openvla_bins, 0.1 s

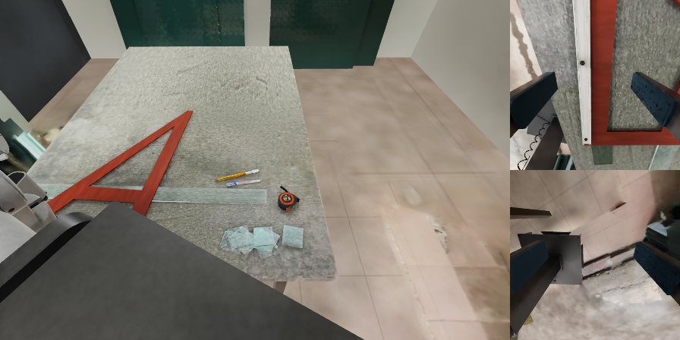R 564 250 456, -1 63 78, 89 37 -29, 94. L -631 183 727, 0 66 75, 10 -75 66, 80. Base. Head 29 48. Camera 764, 0 -66 -75

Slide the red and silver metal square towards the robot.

128 128 128 128 128 128 255 128 128 128 128 129 128 217 128 128 128 128 128
